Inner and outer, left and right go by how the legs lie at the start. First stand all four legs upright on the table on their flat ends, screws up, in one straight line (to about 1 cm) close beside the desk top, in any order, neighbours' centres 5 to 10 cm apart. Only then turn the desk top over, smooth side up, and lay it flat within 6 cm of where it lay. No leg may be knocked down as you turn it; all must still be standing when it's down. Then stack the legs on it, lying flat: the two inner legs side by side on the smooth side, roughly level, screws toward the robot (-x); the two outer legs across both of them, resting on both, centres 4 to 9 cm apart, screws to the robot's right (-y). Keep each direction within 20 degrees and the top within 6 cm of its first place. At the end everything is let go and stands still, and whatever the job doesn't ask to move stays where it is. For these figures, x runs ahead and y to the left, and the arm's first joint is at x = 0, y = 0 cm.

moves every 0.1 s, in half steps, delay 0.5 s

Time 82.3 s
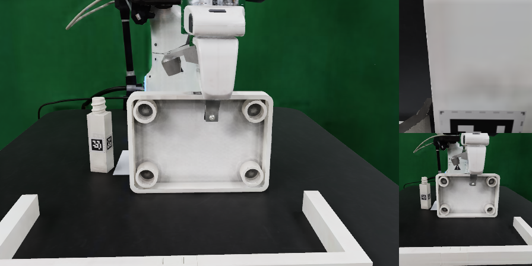C516 R505538398500600500495500600031e492400470

R505512439547498501490
R508516437548498500490
R508520437547498498508
R507524438547498498500
R506526441544498498500
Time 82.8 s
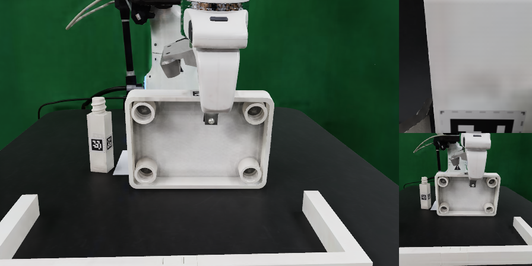C516 R505537394498598522496478597031e493404464

R506526441542498497500
R507526445534498498500
R507526448529500497500
R507526451520500497500
R508528455513500497500
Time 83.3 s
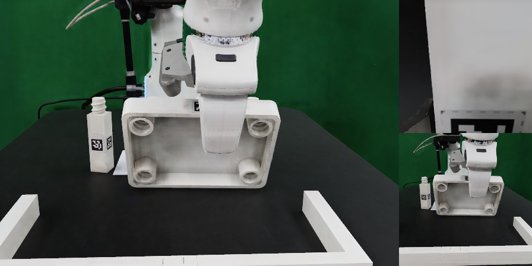C516 R505539386496586551497449586031e494415449

R506528459
R504530461
R506532462495500497514
R506534462493500498500
R504532466493500498496
